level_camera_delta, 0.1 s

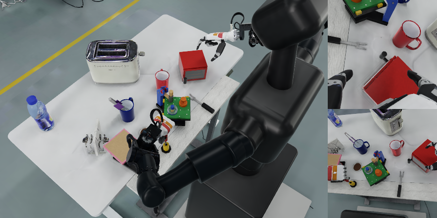R 197 935 1025, -55 74 -38, -76 -26 60, 81, tips -15 80 203, -18 183 213, -23 117 143, -43 121 142, -62 127 142. L 6 1016 608, 1 100 5, 51 -4 86, 17, tips 1 127 182, 6 170 183, 14 135 130, 34 139 128, 53 146 128. Camera 1135, 0 81 59, 100 0 0

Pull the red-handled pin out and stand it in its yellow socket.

R500500500500500500504t500501500i500500500 L500506501500500500483t500500500l500500500
